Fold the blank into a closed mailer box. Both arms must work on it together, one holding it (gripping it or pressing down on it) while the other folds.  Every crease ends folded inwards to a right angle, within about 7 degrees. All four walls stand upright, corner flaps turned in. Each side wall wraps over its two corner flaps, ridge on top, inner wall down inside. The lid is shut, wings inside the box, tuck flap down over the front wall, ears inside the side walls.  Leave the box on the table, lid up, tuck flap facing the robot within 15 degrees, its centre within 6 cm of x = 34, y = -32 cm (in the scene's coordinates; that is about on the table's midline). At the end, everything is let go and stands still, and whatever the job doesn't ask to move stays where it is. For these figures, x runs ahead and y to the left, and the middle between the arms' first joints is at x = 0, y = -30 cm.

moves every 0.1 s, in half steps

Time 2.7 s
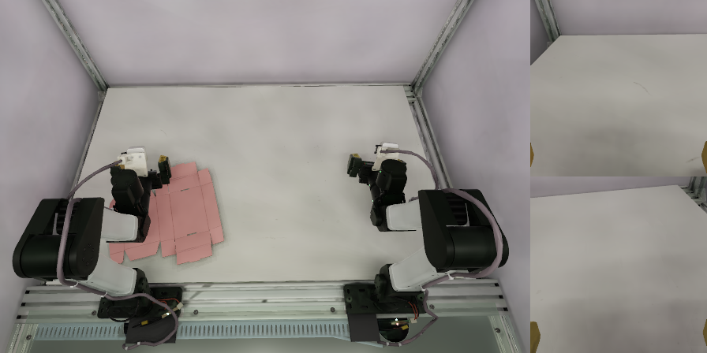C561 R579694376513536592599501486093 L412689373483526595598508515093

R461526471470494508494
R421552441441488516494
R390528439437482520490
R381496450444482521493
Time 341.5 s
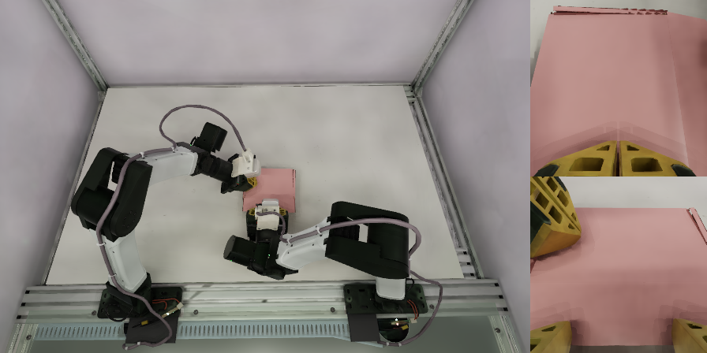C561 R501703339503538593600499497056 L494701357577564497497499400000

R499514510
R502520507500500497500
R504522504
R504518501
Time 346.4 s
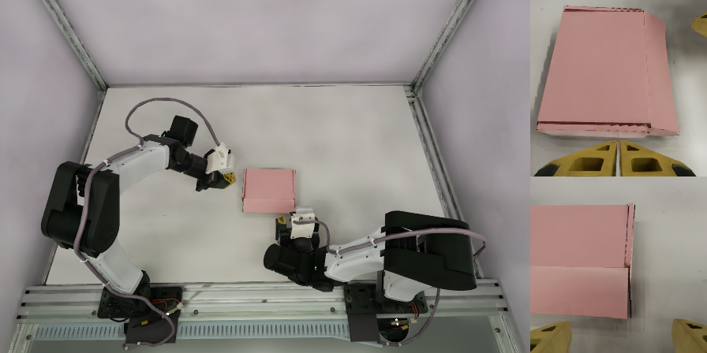C561 R518701333495539592600505503056 L481690354578562497497499400000

R491508497502518483500 L559534528500494506500
R489510500502514480500 L557544527500494508500
R486512500502510480500 L550542526502496507500
R470510505502506483500 L549542521504498507500
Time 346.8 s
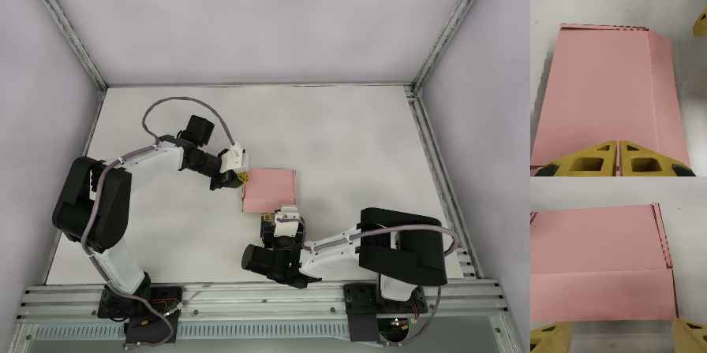C561 R509700333499539592600507498056 L489692355578562496497497400000

R473512508504502482500 L539542520504498507500
R476514510505502480500 L532542522504496507500
R482516513505502480500 L526546519503498506500
R488516516505502480500 L519546518503498506500
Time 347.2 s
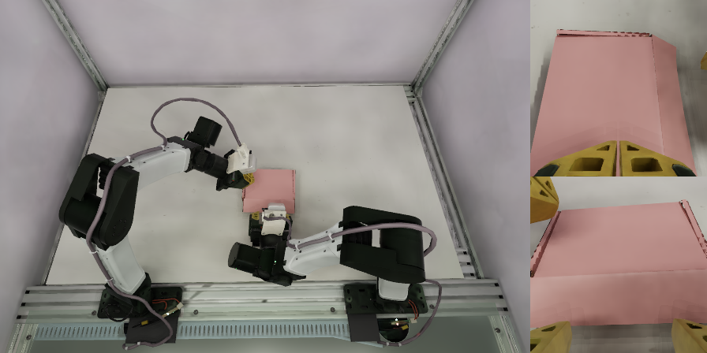C561 R502701335499539592600507498056 L492694355578563495496497400000

R496514513505502480500 L515544517504498507500
R503512514504502482500 L512544514504498507500
R509512517504502484500 L512546511504498507500
R514512514504504484500 L510550510503498506500
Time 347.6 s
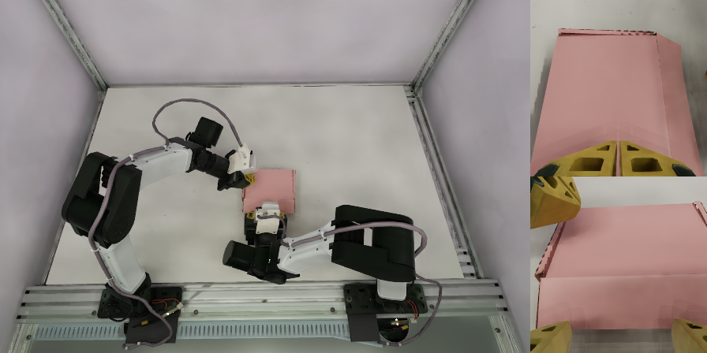C561 R499702336499539592600505499056 L493695356578562496496499400000

R516514510502504486500 L507554507502498507500
R514512505502502486500 L506552503499498507500
R511512505504502487500 L504550501497498509500
R512514511504502487500 L503550500497498509500
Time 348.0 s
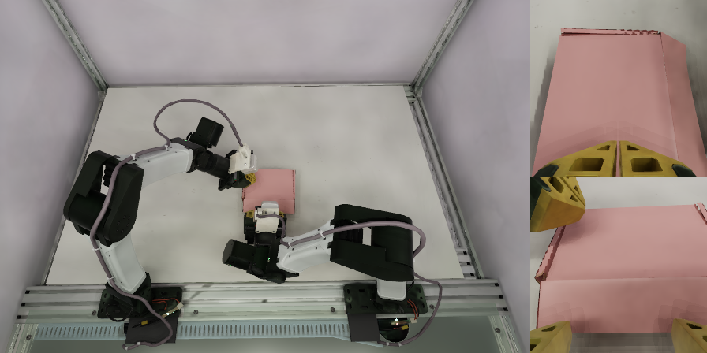C561 R499702336499539592600505499056 L493695357578562496496499400000

R512516517504502487500 L504548498497498509500
R513516515504502487500 L504546498497498509500
R519520515502502486500 L504546501497498509500
R523524514501504484500 L503542500499498507500
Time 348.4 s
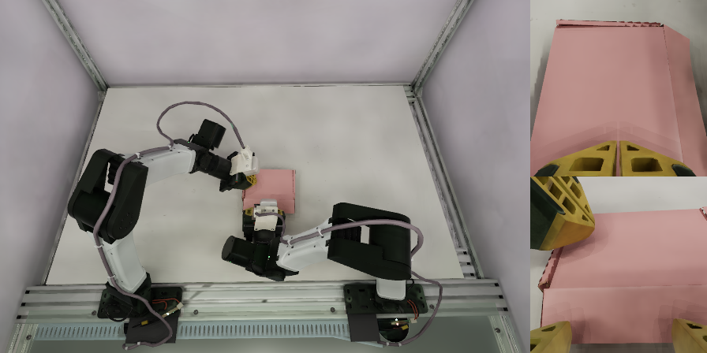C561 R498701338499538593600505499056 L493699357577564496496498400000

R526526511500504483500 L500528500
R526526508500504483500 L499510501
R523524502500502486500
R521522501500502486500
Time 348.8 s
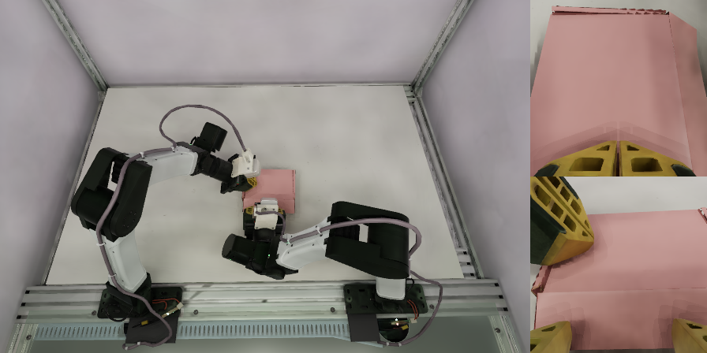C561 R499702339500538593600505498056 L494701357576564496497499400000

R523522502500502486500
R523522502500502483500
R521520501500502486500
R518514501500502489500
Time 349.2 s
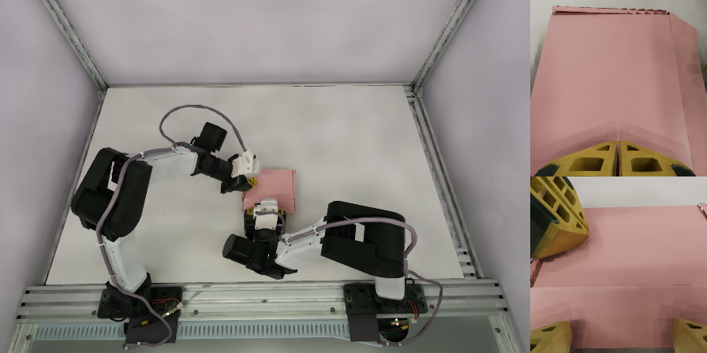C561 R499704340501538592600502498056 L494701357576564497497499400000

R516508498500500492500
R511504500501500493500
R508502500
R504498501
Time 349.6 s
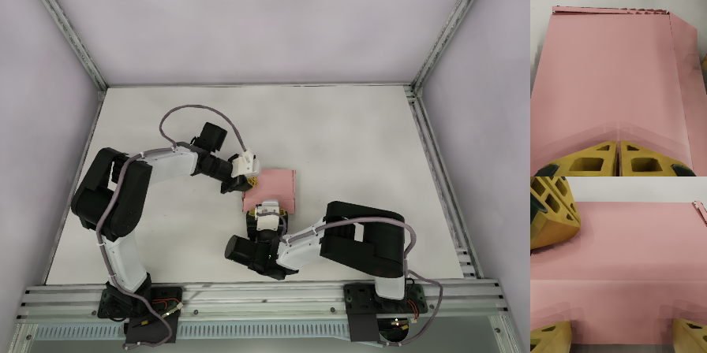C561 R501705339502538592600498498056 L494701357576564497497499400000

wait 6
L499502499
hold
hold
hold
L499504499
hold
hold
L499502499
hold
hold
L499500499
hold
L499500499
L499498499
R493498507504500504500
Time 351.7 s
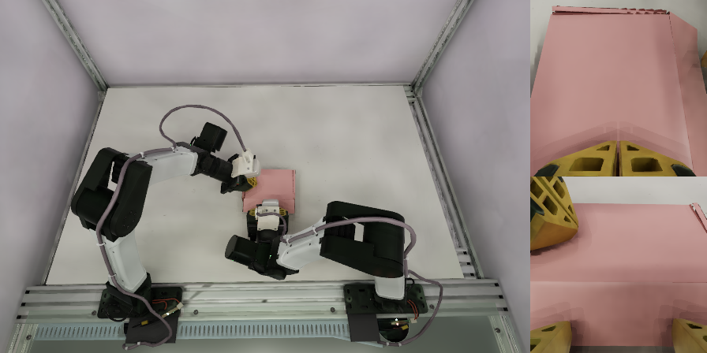C561 R501705340503537593600498498056 L494701357576564497497499400000

R486498514509500508500 L500498497
R489506517514500505500 L499496499
R495514517516500501500 L499496499
R497512511513500501500 L499496499
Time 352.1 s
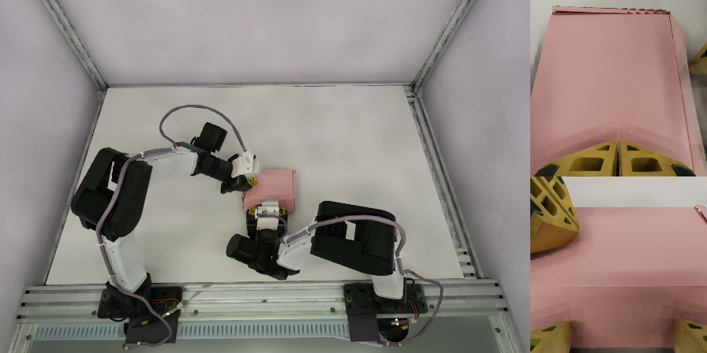C561 R501707342502533594600499498056 L494701357576564497497499400000

R497506511507500501500 L499494499
R495502511504500501500 L499494499
R497506511 L499494499
R500510511500500497500 L499494499
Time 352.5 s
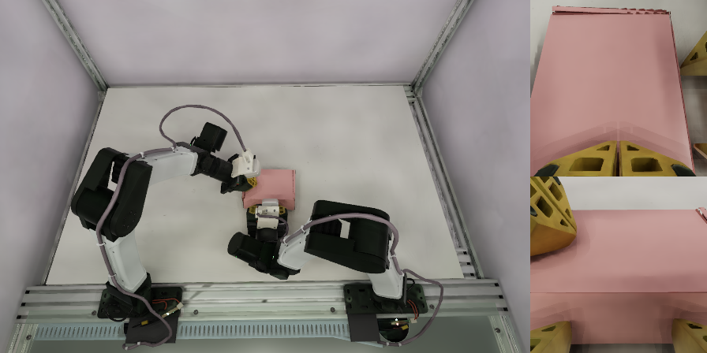C561 R501707343503530595600499497056 L494701357576564497497499400000

R502508510 L499492499
R500506508 L500492500
R500508506 L500492500
R499508501 L500490500
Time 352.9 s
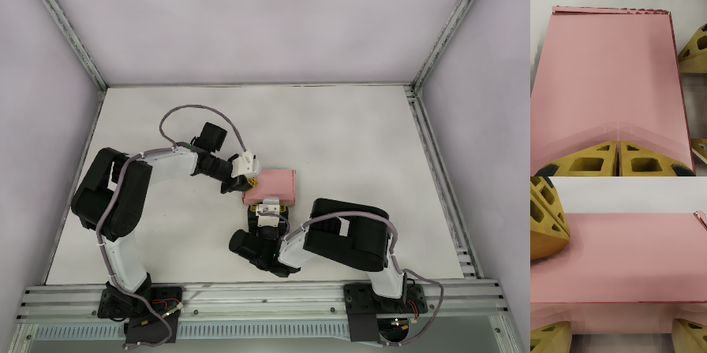C561 R502707345504530595600499497056 L494701357576564497497499400000

R497510500 L500490500
R497510500 L500490500
R497508500 L500488500
R497508500 L500488500
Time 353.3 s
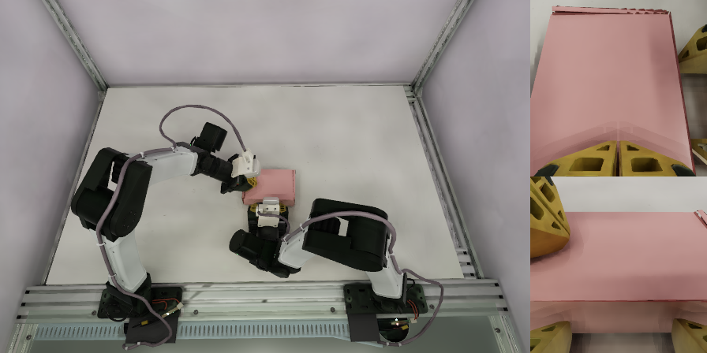C561 R502707345504530595600499497056 L494701357576564497497499400000

R497506500 L501488501
R497506500 L501488501
R497504500 L501488501
L501488501
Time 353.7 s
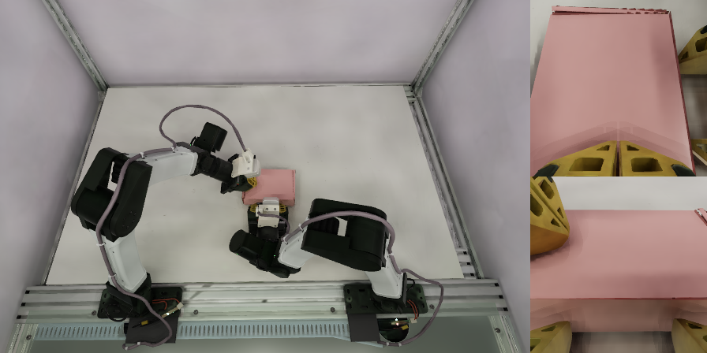C561 R502708345504530595600498497056 L494701357576565497497499400000

L501490501
L501490501
L501492501
L501492501
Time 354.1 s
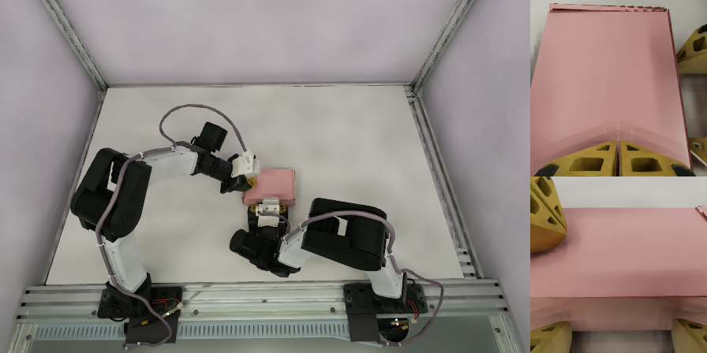C561 R502708345503531595600499497056 L493701357575566497497498400000

L503494503
L503494503
L503496503
L503496503
L503498503
L504498501
L503500503
L503500503
L503502503
L503502503
L503504503
L503506503
L503506503
L504508501
R510502484498502496500 L503508500500500497500
R519504468497506494500 L500510497
R513492454497504494500 L498496493497500500500
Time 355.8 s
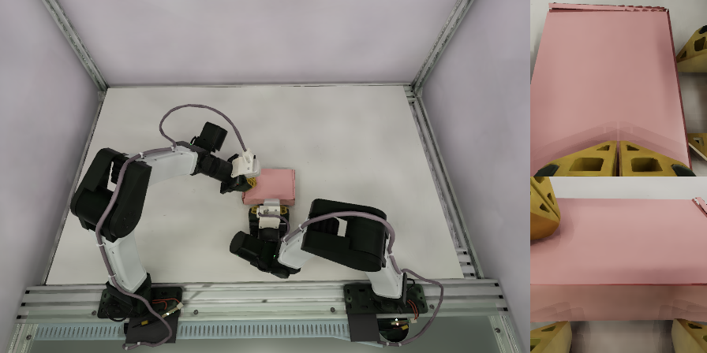C561 R503710343504532595600498497056 L493701357575566497497498400000

R499472443500500497500 L498480490496502499500
R497460451496486499500 L488468492499504499514
R505450463493476502500 L481458493500504497509
R531454477489466500500 L465454499506506494519
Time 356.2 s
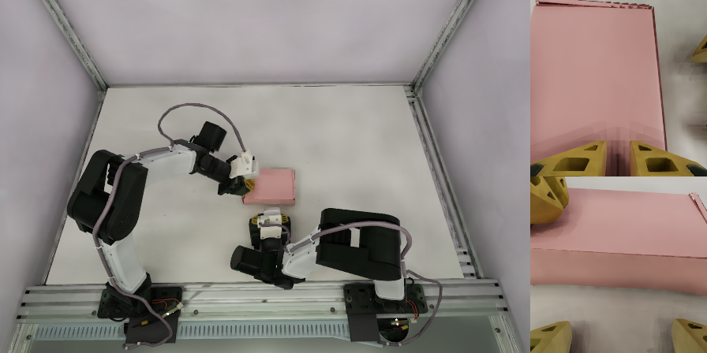C561 R504707335497536593600495505056 L491699354573568493497494400013

R536464482484458499500 L449454501508508491512
R541476483480454498500 L431462503510506490523
R542480488477452498500 L424468499508508488516
R541484483477452498500 L422476492507510487523
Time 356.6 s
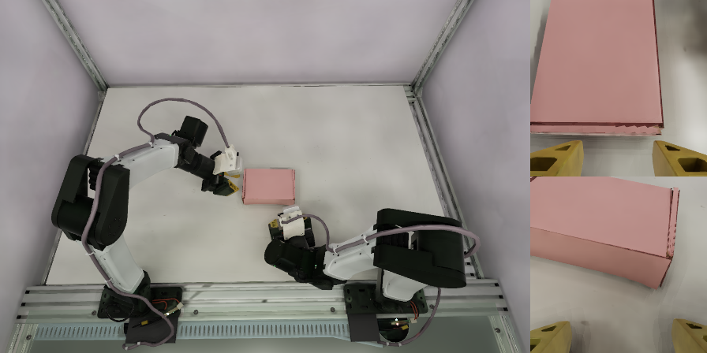C561 R516705333482546587597491524056 L479695355572569496498497400041

R532488481479454496500 L428484486504510484515
R518494478482458496500 L444488483502510486508
R517494483483464498500 L460488484504508484509
R524498484486472498500 L476486485501506484508
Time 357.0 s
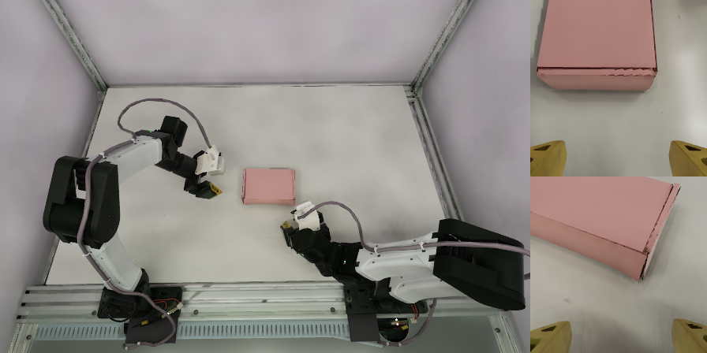C561 R522702332469553579592495540056 L469695355571570496496498400058

R527498487489476497500 L483486489501504484500
R521500487489480497500 L487486493501502484500
R518500487490482499500 L490486496501502484500
R510502487493486499500 L496486496502502483500
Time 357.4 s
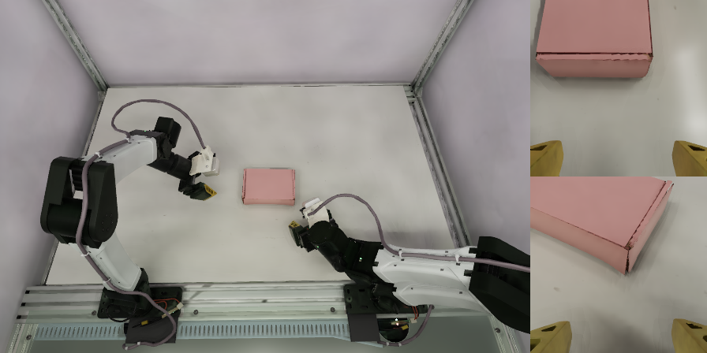C561 R525701331465555575589496545056 L466696355571570496496498400060

R505500491496492502500 L501486496502502483500
R503496497497498503500 L506486497501500484500
R503490503502502507500 L507486498501500484500
R503482508504504510500 L506486500501500484500
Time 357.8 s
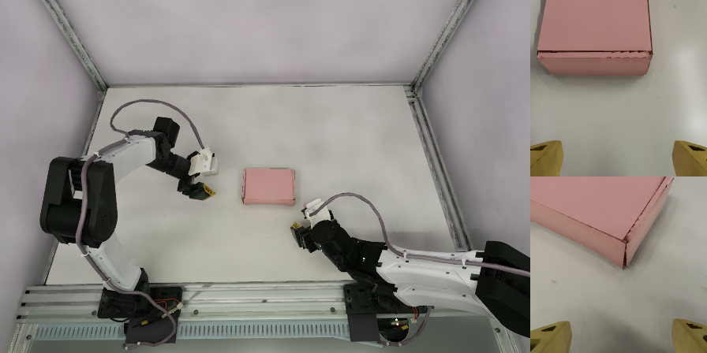C561 R527701331464557574588496546056 L465695355572570496496498400060

R502482507504504510500 L506486500501498484500
R500482508504504510500 L506486500501500484500
R499484507504504510500 L506486500501500484500
R500484506504504510500 L506486500501500484500
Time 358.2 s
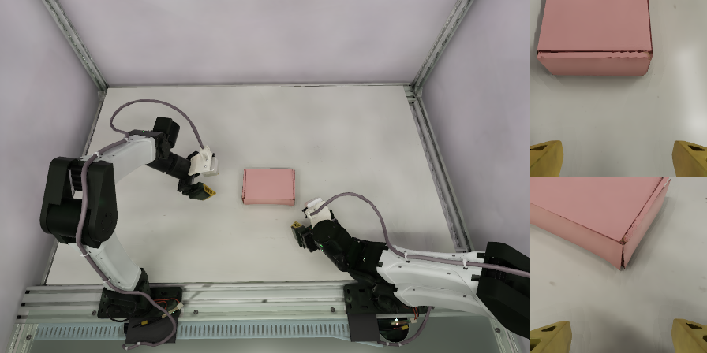C561 R527701331464557574589496546056 L465695355572569496496498400060

R499484504503502508500 L506486500501500484500
R499484504504504510500 L506488500501500487500
R497486506503502508500 L507490498503500489500
R499490504503502506500 L506494500503500491500
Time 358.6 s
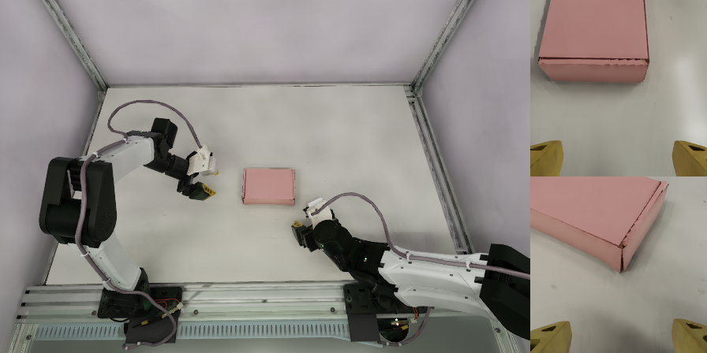C561 R527700331464555575589497545056 L466694354575566495497497400060

R499492504 L503496503
R497492503 L502496510
R497494503 L500498508
R497496503 L500500506
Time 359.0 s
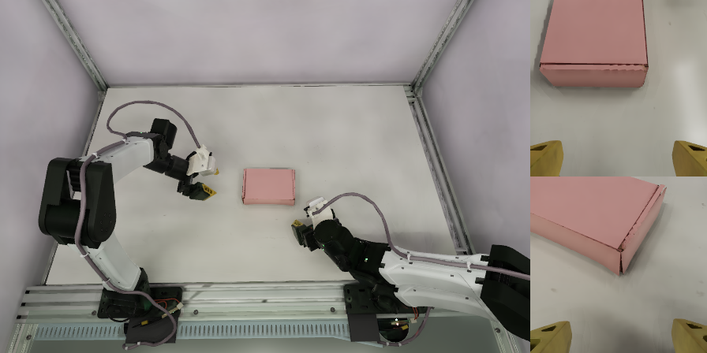C561 R527700332463554576589498545056 L466694354577564496497498400060

R499496501 L499500504
hold
hold
hold
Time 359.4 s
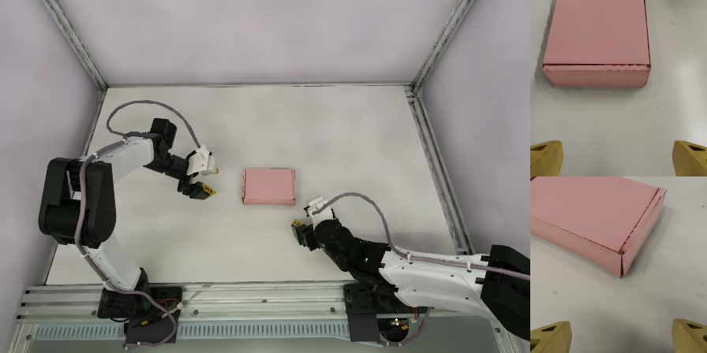C561 R527699332463554576589499545056 L466694355577564497497499400060

hold
hold
hold
hold
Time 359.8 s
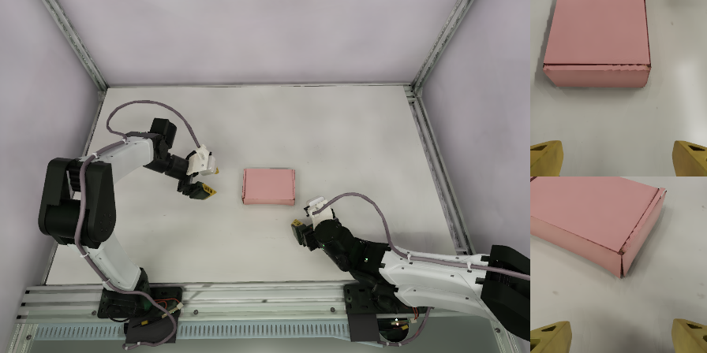C561 R527699332463554576589499545056 L466694355577564497497499400060

hold
hold
hold
hold
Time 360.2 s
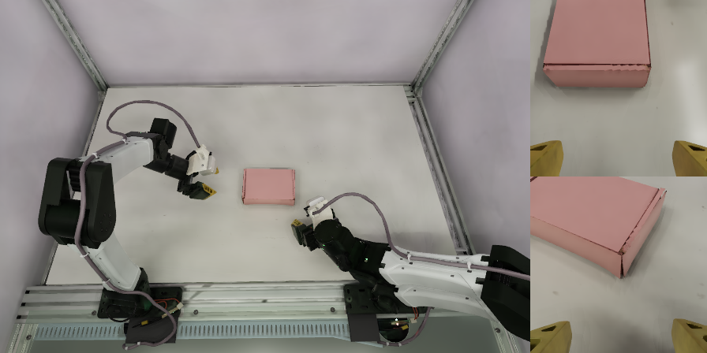C561 R527699332463554576589499545056 L466694355577564497497499400060

hold
hold
hold
hold
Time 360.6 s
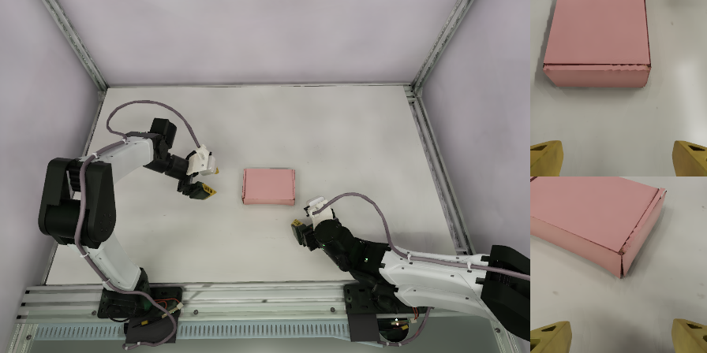C561 R527699332463554576589499545056 L466694355577564497497499400060

done
